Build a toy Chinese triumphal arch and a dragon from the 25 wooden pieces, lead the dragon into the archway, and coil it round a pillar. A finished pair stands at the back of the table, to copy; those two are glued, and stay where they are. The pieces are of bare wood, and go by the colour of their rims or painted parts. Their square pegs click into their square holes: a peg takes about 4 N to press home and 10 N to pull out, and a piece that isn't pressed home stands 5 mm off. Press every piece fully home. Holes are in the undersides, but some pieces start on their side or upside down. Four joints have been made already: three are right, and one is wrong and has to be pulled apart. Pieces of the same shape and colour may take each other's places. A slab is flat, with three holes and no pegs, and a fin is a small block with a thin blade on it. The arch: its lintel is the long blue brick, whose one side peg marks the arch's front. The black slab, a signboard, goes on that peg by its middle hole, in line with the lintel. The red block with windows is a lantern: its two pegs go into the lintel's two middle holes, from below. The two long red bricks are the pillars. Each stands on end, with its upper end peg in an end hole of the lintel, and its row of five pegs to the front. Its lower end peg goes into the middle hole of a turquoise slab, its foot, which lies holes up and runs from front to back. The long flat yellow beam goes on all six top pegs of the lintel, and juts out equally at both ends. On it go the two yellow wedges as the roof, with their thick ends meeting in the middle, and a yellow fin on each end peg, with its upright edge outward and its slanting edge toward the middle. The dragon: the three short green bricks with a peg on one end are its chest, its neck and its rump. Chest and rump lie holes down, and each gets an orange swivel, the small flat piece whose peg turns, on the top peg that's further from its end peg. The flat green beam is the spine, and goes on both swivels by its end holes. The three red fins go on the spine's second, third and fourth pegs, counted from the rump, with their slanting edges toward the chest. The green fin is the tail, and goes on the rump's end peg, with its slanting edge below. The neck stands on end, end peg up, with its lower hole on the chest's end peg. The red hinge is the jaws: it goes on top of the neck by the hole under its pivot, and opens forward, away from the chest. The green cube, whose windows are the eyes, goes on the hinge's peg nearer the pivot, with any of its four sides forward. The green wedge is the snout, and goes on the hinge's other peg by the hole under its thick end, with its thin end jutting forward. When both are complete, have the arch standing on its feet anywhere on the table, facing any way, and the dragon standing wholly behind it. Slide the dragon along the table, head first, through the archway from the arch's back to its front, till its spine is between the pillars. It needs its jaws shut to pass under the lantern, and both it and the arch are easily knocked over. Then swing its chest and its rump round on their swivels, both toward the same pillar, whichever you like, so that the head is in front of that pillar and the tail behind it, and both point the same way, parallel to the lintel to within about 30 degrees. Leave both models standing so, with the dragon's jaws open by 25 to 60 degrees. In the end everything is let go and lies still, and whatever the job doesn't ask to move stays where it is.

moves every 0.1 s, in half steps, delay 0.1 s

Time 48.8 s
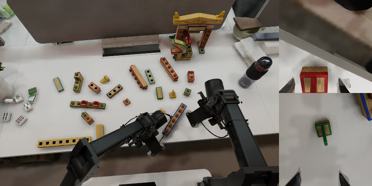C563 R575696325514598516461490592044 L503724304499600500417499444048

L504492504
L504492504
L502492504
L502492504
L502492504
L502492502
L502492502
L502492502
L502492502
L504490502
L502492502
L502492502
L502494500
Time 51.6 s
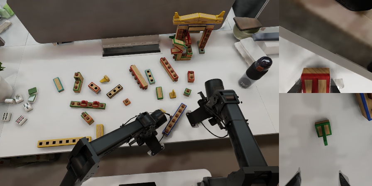C563 R575696325514598516461490592044 L503723305500600501417501444031

L490450503500486500490
L468410517500452498490
L447384530500420498490
L431392536498398500490
L427410534496390502490
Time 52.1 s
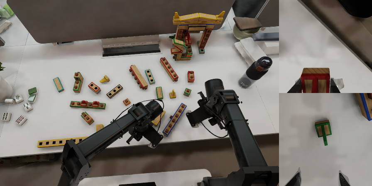C563 R575696325514598516461490592044 L497706309501600502439502420031

L427440534494386501490
L429454534496386500490
L431468536498386500490
L433474538498386500490
L435482539498384498490
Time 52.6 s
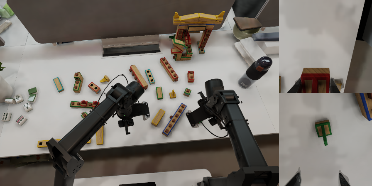C563 R575696325514598516461490592044 L481693319499600500523500403031

L433486538498384498490
L435488539498386500490
L434488541500386500490
L434494541500386500490
L434500541498386500490
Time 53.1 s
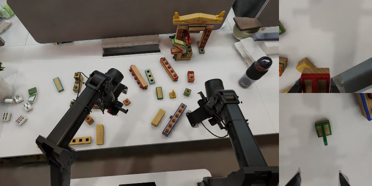C563 R575696325514598516461490592044 L465690329500600500590500457031

L434500543498386500490
L434502541498384500490
L432512540498384500490
L432518540498384500490
L434536543498386500490
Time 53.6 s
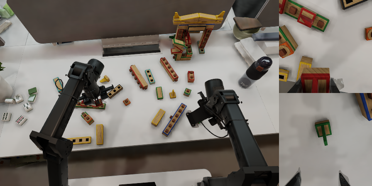C563 R575696325514598516461490592044 L448690339500600499590500544031

L434550545498386500490
L436580547500388500490
L436602547500388500490
L457596538502418500490
L474582528504448500490
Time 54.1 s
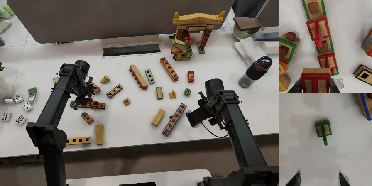C563 R575696325514598516461490592044 L433706347501600497526503597031

L491546515504476500490
L499518510504490500490
L498504506
hold
hold
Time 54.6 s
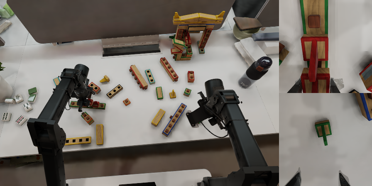C563 R575696325514598516461490592044 L431714350501600499510501599031

hold
hold
hold
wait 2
L496500500
L494502499500498502490
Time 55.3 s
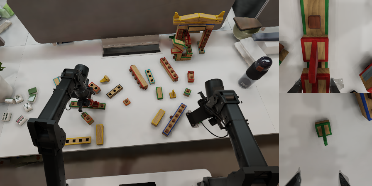C563 R575696325514598516461490592044 L431715350501600499509501600031

L496506500
L498508502
L500504502
hold
hold
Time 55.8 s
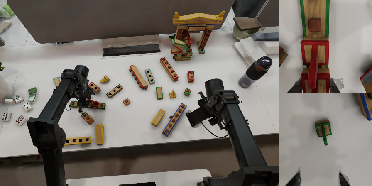C563 R575696325514598516461490592044 L430716350501600499508501600031

hold
L498502498
hold
L498504500
L498504502
L500506500
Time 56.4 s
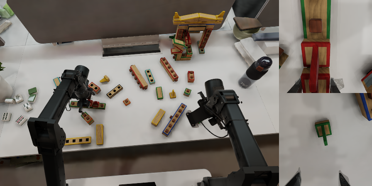C563 R575696325514598516461490592044 L430717350500600499508501600031

L500508500
L500508502
L500510500
L498516498498500502490
L498522496
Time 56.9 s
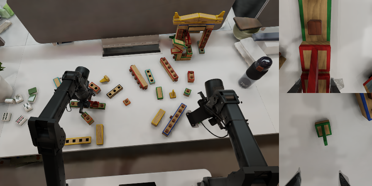C563 R575696325514598516461490592044 L430719350500600499508501600031

L499526492494500501490
L497532492492500501490
L497526492492500501490
L499522492494500501490
L498512496498500502490
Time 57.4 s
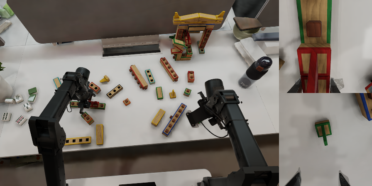C563 R575696325514598516461490592044 L430720350500600499508501600031

L500500500500500500490
hold
hold
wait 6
R500500500500500500505 L500502500500500500514
R500500500500500500505 L500502500500500500514
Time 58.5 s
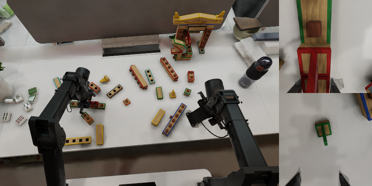C563 R575696325514598516461490592045 L430720349500600499508501600032

L500502500500500500510
hold
hold
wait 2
R496508526501516514500 L500470500
R492516551502530528500 L500440500
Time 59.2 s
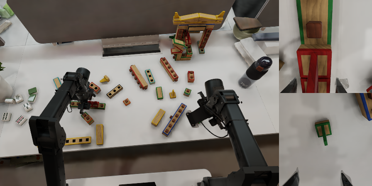C563 R575696327512598516464489592049 L430720350500600498508502600043

R484532591500554552500 L493398493504508498500
R478538619498570570500 L486370481504514496500
R475544634493580580500 L478368474506520495500
R470542636489582583500 L478382470507524493500
R465546609488564567500 L490434479502518494500
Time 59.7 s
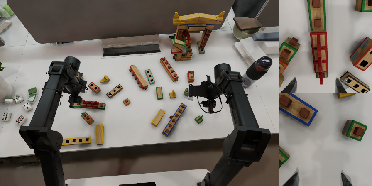C563 R572704351476596517516487598049 L427696348502600504515496599043

R463548581490546551500 L499474486500510496500
R474528544493524530500 L507496493
R484506519499510514500 L506496497
R492494505501502506500 L506492501
R494496503 L506492501
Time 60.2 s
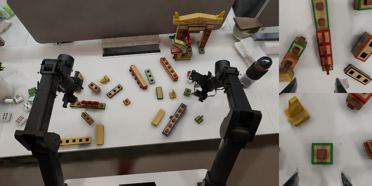C563 R569713364456588520544501590049 L425691346503600503520496598043

R494496503 L506492501
R494496503 L506492501
R494496503 L506492501
R494496503 L506492501
R494496501 L506492501
R496496502 L504494500
L502496498
hold
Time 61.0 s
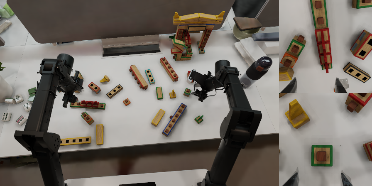C563 R568712364455587521544501590049 L426690346504600504521495598043

hold
hold
hold
hold
hold
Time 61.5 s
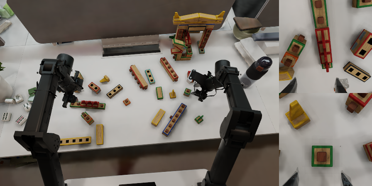C563 R568712364455587521544502590049 L426690346505600504521495598043

hold
R490522505
R479544510
R475558512
R479562512
R489542507
R498520504
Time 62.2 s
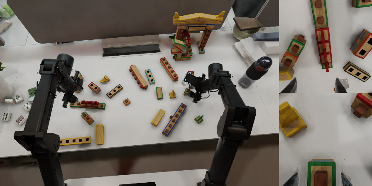C563 R563721366454586521544501590049 L426690346505600504521495598043

R504508502
R504508498
R504508498
R504508498
R504508498
R504508498
R504508498
R504508498
R504508498
R502504500
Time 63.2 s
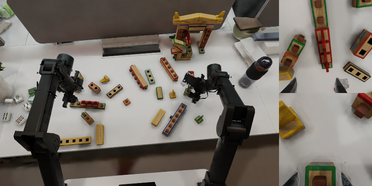C563 R563722366455586521544501590049 L426690346505600504521495598043

hold
hold
hold
hold
R500500500500500500471
R500500500500500500471
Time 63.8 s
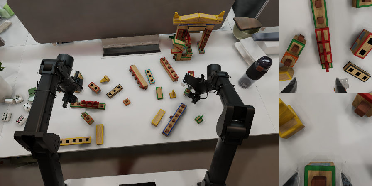C563 R563723366455587521544501590037 L426690346505600504521495598043

R500500500500500500483
R500500500500500500490
R500500500500500500490
R500500500500500500490
R503472508498510498490
R505446516496520496490
R512428547493554491490
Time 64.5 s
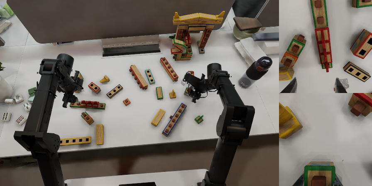C563 R564720367457587522548501588031 L426690346505600504521495598043

R518422570489582489490
R525436582493602491490
R527464579494610498490
R530486577502612504490
R529492579511610507490
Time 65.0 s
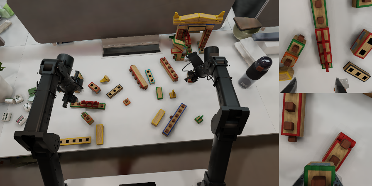C563 R568706387488591540595499531031 L426690346505600504521495598043

R523510564515582507490
R516524546516556505490
R510518525510528503490
R507504515506512501490
R503494508504504500490
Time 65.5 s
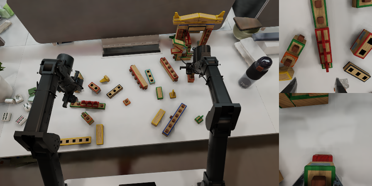C563 R571711395503588548600501491031 L426690346505600504521495598043

R501492508
R501494506
R502494504
R502494504
R502494504
R502494504
R502494504
R502494504
R502494504
R502494504
R502494504
R502496502
R502498502
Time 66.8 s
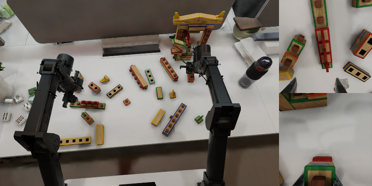C563 R571710396503587549600501491031 L426690346505600504521495598043

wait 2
R500500504
R500504504
R500506504
R498510502
R498512500
R498512500
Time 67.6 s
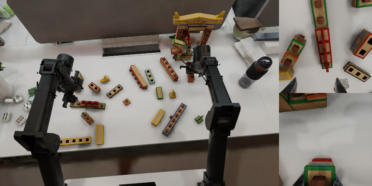C563 R571712396504587549600501491031 L426690346505600504521495598043

R500508504
R500510502
R500524496498500498490
R499540490494500499490
R499542486490500499490
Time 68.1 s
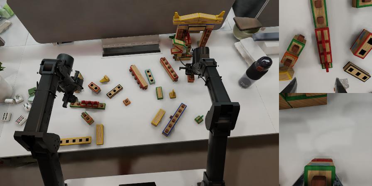C563 R571714396504587549600501491031 L426690346505600504521495598043

R500546480486500501490
R500548478486500501490
R500554476484500501490
R500552476484500501490
R500552478484500501490
R499534484488500501490
R499518492494500499490
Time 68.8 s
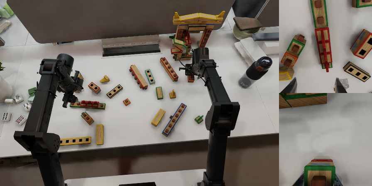C563 R571715396504587549600501490031 L426690346505600504521495598043

R501512494496500500490
R500506498500500500490
R500508496
R500510496
R500510496
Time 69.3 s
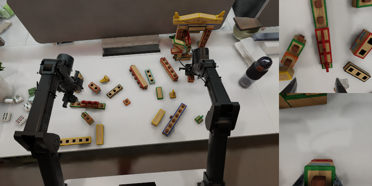C563 R571715397504587550600501490031 L426690346505600504521495598043

R500510496
R500510496
R500510496
R500508496
R500508498
R500508498
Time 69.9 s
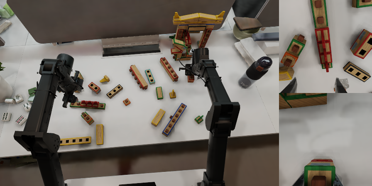C563 R571715397504586550600501490031 L426690346505600504521495598043

R500508496
R500508496
R500508498
R500508498
R500508496496500500520
R500508496496500500520
R500504496498500500513
R500492502
R500488504
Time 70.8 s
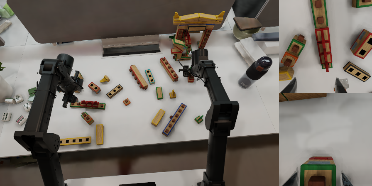C563 R571718395504588547600500490050 L426690346505600504521495598043

R499484506
R499486506
R498462496
R497438486
R461430459502494500500
R427438440502490500500
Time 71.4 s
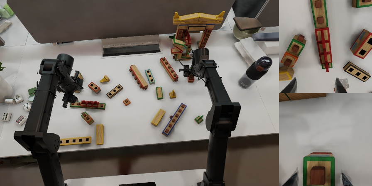C563 R570712392504588548600500491050 L426690346505600504521495598043

R394466429502486500500
R385482430504486500500
R389486434506486501500
R391484437508488501500
R391484437508488503500
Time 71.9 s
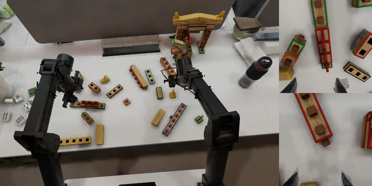C563 R543709373498589547600500504050 L426690346505600504521495598043

R389488436508488503500
R415504461506492502500
R441516485506494501500
R476510500
R496500506
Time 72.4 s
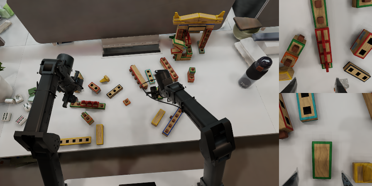C563 R525712363493588548599500513050 L426690346505600504521495598043

R501492506
R499492506
R499492506
R501492506
R501492506
R499492506
R499492506
R501492506
R501492506
R499492506
R500492504
R498514518
R495536530504502502500
R495548534
R495544534
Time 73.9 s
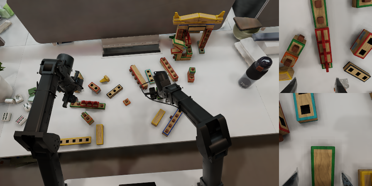C563 R524719366494587548599500512050 L426690346505600504521495598043

R496522524
R495502514
R495488510
R495488508
R498490506
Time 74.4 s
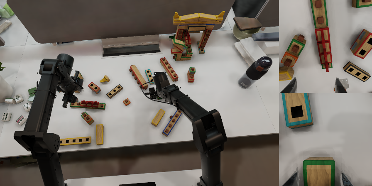C563 R524723369494587549599501511050 L426690346505600504521495598043

R500494502
R498494502
R498494502
R500496502
R500496502
R500496500
R500496500
R498496500
R498496500
R500496502
R500496502
R500496500500500500470
R500496500500500500470
R500496500500500500483
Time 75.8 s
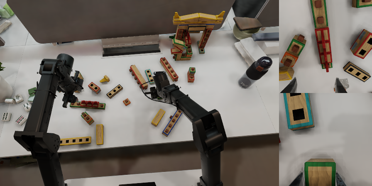C563 R524723369494587549599501511034 L426690346505600504521495598043

R500496500500500500490
R500496500500500500490
R500496500500500500490
R506470502
R512444503
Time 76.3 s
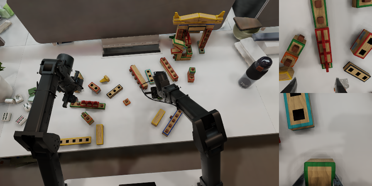C563 R524722369494587549599501511031 L426690346505600504521495598043

R541412511502504500490
R573398520502510500490
R608418529500514498490
R622442530498514498490
R630468533496514498490
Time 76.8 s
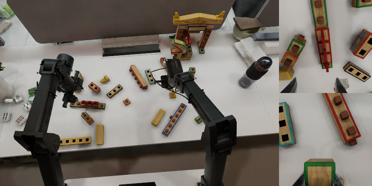C563 R542702376498586551600501502031 L426690346505600504521495598043

R629476537496514498490
R619516536496512500490
R610548531496512500490
R565560536498506500490
R527554542
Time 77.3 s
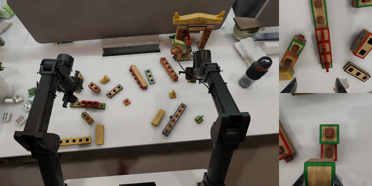C563 R569704383505587549599501489031 L426690346505600504521495598043

R497528530
R495508514
R498496506
R498496506
R498496504
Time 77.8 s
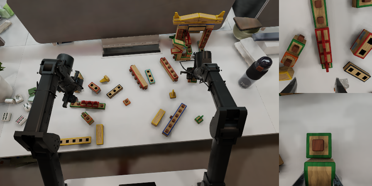C563 R571710387505587549599501490031 L426690346505600504521495598043

R498496504
R498498504
R498498504
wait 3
R496504502
R496508502
R496512502
R498514500
R500516500
R500516500
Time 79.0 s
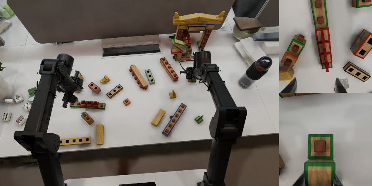C563 R571711388504586550600501490031 L426690346505600504521495598043

R500516498
R498514498
R499526494496500500490
R499540488494500499490
R499544484490500499490
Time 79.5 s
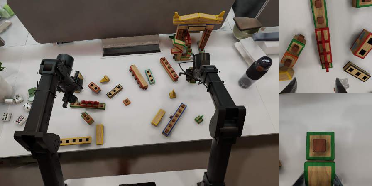C563 R570714388504586550600501490031 L426690346505600504521495598043

R500544480486500501490
R500544476484500501490
R500548474484500501490
R500546474484500501490
R500546474484500501490
R500530482490500501490
R501514490494500499490
R501510494496500500490
R500504496500500500490
R500504496
R500506496
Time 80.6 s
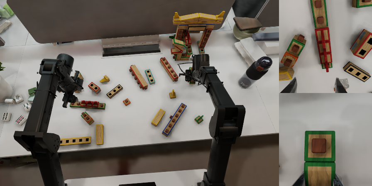C563 R570715388504586550600500490031 L426690346505600504521495598043

R500506496
R500506496
R500506496
R500506496
R500506496
R500506496
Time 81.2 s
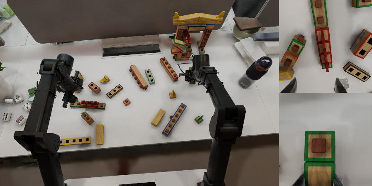C563 R570715388504586550600500491031 L426690346505600504521495598043

R500506496
R500504498
R500504498
R500506496
R500504496
R500504498496500500514 L500500500500500500506
R500506498496502500514 L502500500500500500506
